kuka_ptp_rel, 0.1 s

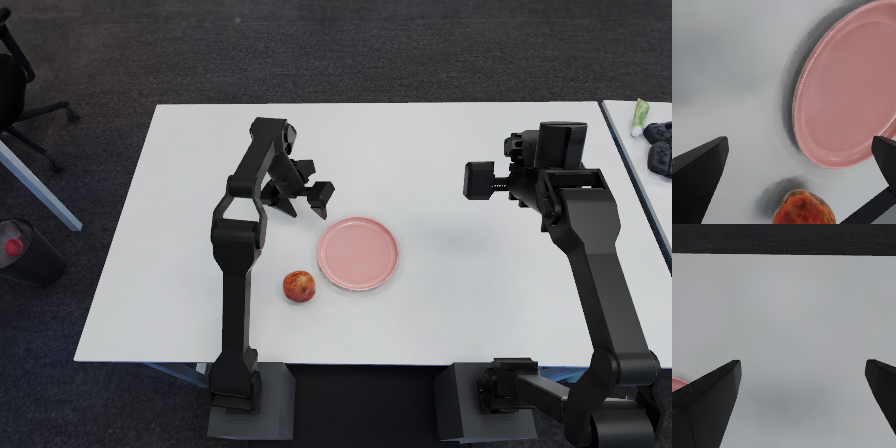R joints 1 70 74 -45 1 0, 351 -251 325, 75 -1 -66, 0 -100 1, 72. L joints -7 139 120 -85 22 18, 404 134 93, -26 -35 -90, -31 -85 42, 86. Camera -95 46 923, 49 2 -87, 0 -100 -2

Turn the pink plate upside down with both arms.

R: GRIP(28.6)
L: PTP_REL {A1 -0.21, A2 0.91, A3 0.53, A4 -0.75, A5 0.11, A6 -0.75}
L: GRIP(75.4)
